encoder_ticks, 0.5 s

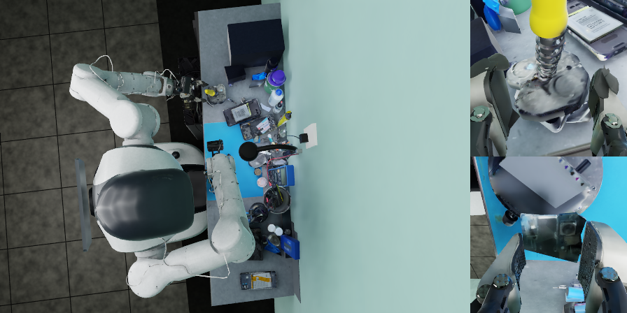R joints 27 -105 -41 -98 23 6 47, 248 68 93, 0 0 -100, 100 3 0, 44. L joints 143 -52 -100 -92 70 -6 50, 215 426 84, 96 -23 -14, -25 -94 -21, 59. Camera 276 14 1510, 3 8 -100, 99 -12 2
2350,859,1586,937,2307,2113,2585,44,3678,1456,911,997,2845,1982,2613,59

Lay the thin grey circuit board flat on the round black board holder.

2269,849,1616,999,2259,2133,2633,38,3678,1456,911,998,2845,1982,2613,60
